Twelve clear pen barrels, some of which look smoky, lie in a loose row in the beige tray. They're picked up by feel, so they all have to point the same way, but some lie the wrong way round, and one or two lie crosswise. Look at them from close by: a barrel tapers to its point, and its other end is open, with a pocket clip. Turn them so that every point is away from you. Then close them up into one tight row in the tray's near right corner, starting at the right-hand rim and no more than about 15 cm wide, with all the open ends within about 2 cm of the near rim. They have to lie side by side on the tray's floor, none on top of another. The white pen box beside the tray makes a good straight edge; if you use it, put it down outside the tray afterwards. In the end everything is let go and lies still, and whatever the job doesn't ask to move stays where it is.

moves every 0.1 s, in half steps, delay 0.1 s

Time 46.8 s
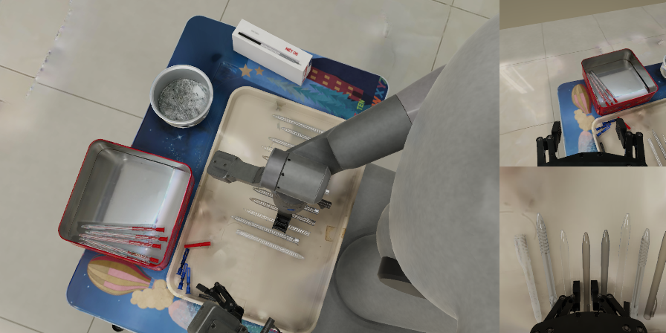C575 R518778304500600500537500593013e588687335 L479722258429555543552501585070e587654189

hold
R501488502
R501476502
R491476475
R485484456
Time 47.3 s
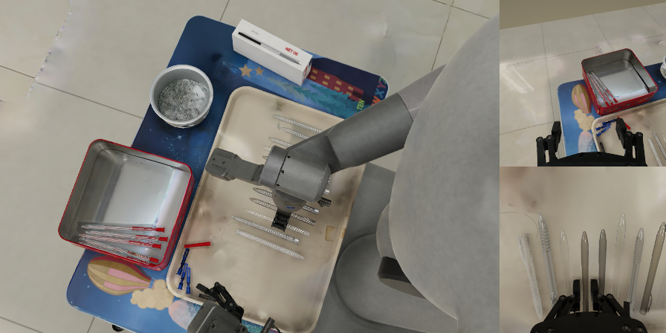C575 R518775304500600501537499593013e588686333 L479722258429555543552501585070e587654189

R483488453
R486494465
R489500470
R488500473
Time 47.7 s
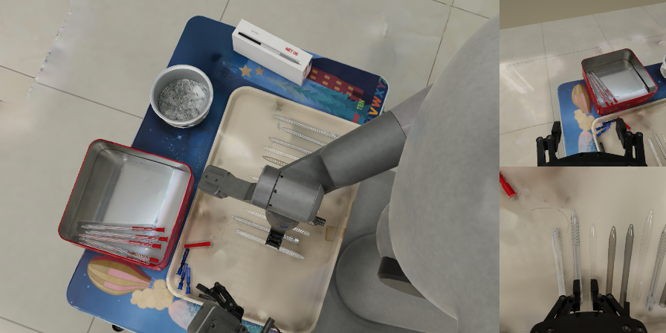C575 R515774296500600500537500593013e585687329 L479722258429555543552501585070e587654189

R490500478e477500504
R493500484e480500509
R492500493
R495500489500502500500
